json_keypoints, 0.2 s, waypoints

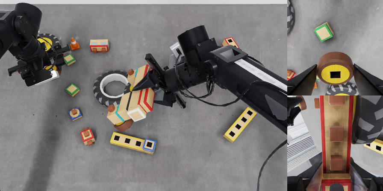R 323 10 178, -2 81 -58, -32 -56 -77, 31. L 442 277 103, 21 -6 -98, -37 92 -14, 52. Camera -3 2 716, 51 0 -86, 1 -100 1
{"right": {"points": [326.4, -87.8, 248.0, 331.6, 24.2, 198.2, 315.3, -4.4, 158.7]}, "left": {"points": [417.0, 284.3, 220.3, 429.0, 309.5, 98.3, 455.6, 243.8, 108.3]}}

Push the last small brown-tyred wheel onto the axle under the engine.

{"right": {"points": [326.4, -87.9, 247.9, 326.6, 15.4, 186.0, 320.3, 4.3, 170.7]}, "left": {"points": [367.2, 246.8, 280.9, 379.6, 225.7, 162.4, 386.1, 197.1, 172.2]}}
